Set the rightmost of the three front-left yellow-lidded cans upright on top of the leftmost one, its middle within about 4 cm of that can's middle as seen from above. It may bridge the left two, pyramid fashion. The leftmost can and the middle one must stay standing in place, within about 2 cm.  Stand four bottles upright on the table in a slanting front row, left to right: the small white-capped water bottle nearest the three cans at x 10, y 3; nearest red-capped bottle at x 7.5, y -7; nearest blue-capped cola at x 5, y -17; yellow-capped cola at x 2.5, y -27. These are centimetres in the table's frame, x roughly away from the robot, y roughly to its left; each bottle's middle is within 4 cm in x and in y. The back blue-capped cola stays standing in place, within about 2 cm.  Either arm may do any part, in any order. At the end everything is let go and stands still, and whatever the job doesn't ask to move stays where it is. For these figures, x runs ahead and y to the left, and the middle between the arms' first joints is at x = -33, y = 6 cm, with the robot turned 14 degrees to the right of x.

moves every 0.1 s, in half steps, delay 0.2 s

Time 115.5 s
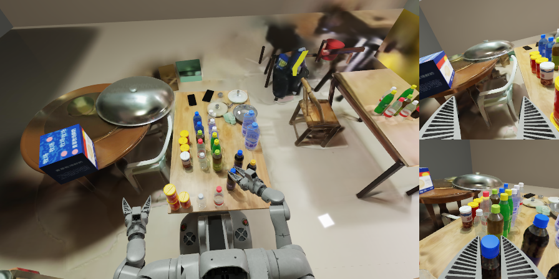C551 R520770406444540573579501561035e563763267 L392759359470536588594527521118e401706202

R500486503
R501494502
R501494502
R501494502
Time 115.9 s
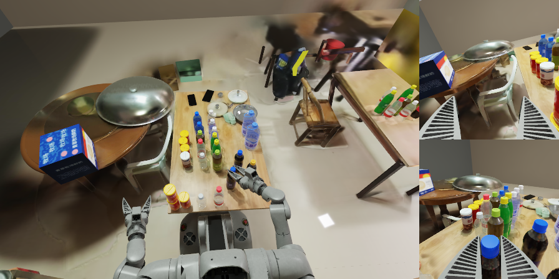C551 R520767406444540573579500561035e563763268 L392759359470536588594527521118e401706202

R501496502
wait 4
R504498480
R508498459
R512506424
R515510400
R514512399
R512512409
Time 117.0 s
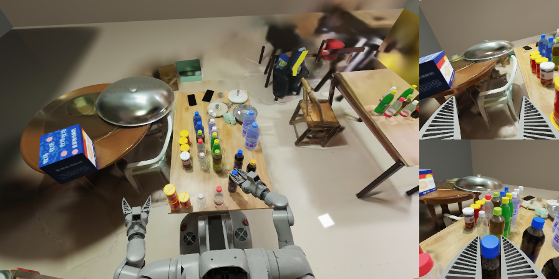C551 R522765397444539573579499561035e564761259 L392759359470536588594527521118e401706202

R506522440
R501536465
R500532484
R501524492
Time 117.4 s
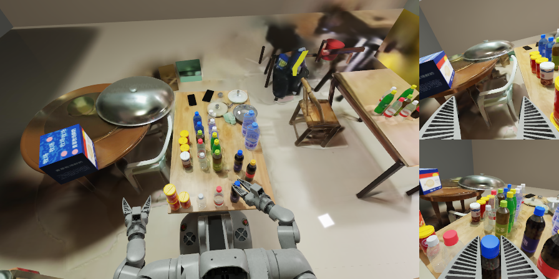C551 R524767383444539573579499561035e563757242 L392759359470536588594527521118e401706202

R499512496498500501525
R497506497498500501525
R497506497498500501517
R499506498
